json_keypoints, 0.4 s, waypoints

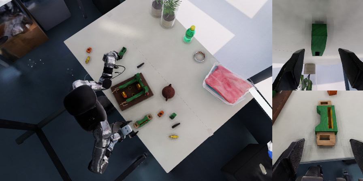R 140 -201 26, 86 -9 -50, -10 -99 0, 73. L 360 270 40, 54 22 -81, -40 92 -2, 55. Camera 107 -282 1257, 15 21 -97, 79 -61 -1
{"right": {"points": [36.0, -190.7, 86.0, 144.3, -154.8, 26.4, 135.0, -247.6, 26.4]}, "left": {"points": [294.2, 243.3, 136.7, 344.4, 304.4, 38.9, 374.7, 235.5, 40.5]}}

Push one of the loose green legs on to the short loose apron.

{"right": {"points": [36.2, -190.9, 86.2, 144.5, -154.7, 26.5, 135.1, -248.0, 26.6]}, "left": {"points": [299.0, 237.3, 141.6, 352.1, 299.2, 45.8, 380.8, 228.8, 46.4]}}
